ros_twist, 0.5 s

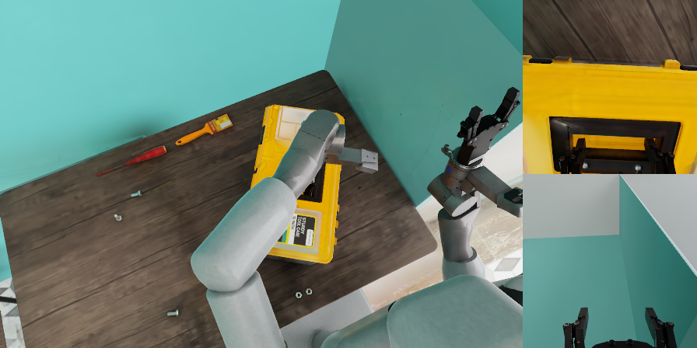R 305 -286 591, 29 2 96, 5 -100 0, 70. L 439 -56 204, 2 -2 -100, -87 50 -3, 70. Camera 153 210 1118, 35 -16 -92, -42 -91 0

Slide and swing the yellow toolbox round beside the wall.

right_twist: {linear: {x: 0.000, y: 0.000, z: 0.000}, angular: {x: 0.00, y: 0.00, z: 0.00}}
right_gripper: {position: 0.070}
left_twist: {linear: {x: -0.023, y: -0.066, z: 0.001}, angular: {x: -0.10, y: 0.04, z: 0.48}}
left_gripper: {position: 0.070}
